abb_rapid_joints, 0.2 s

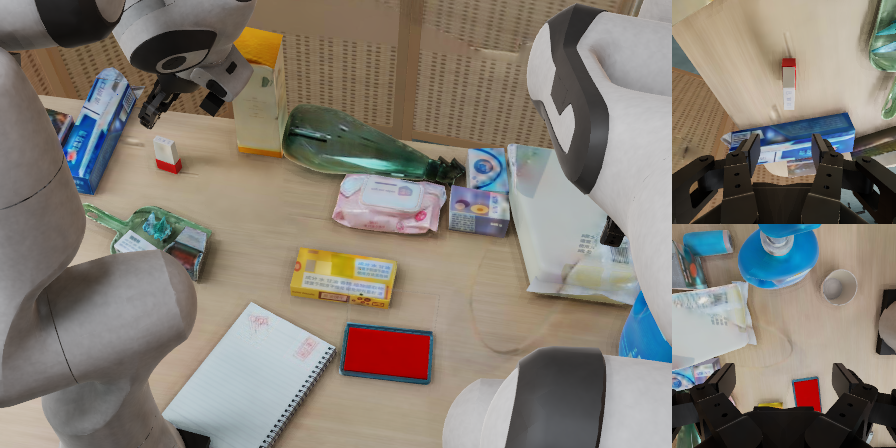R joints -1 -39 0 -154 0 113 44, 327 -254 309, -3 0 -100, -100 0 3, 85. L joints 37 10 -27 -137 59 141 15, 498 402 136, 8 49 -87, -99 14 0, 46. Camera -328 -112 1041, 59 16 -79, 27 -96 0
T_ROB_R: MoveAbsJ [-1.0,-39.4,-0.2,-153.7,0.2,112.5,44.0], vmax, fine, tool0;
T_ROB_R: g_MoveTo 84.9;
T_ROB_L: MoveAbsJ [36.5,10.2,-26.9,-136.6,58.7,140.8,15.3], vmax, fine, tool0;
T_ROB_L: g_MoveTo 46.1;

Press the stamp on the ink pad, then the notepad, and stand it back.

T_ROB_L: MoveAbsJ [36.8,9.6,-27.1,-136.8,57.4,140.6,16.6], vmax, fine, tool0;
T_ROB_L: g_MoveTo 46.2;
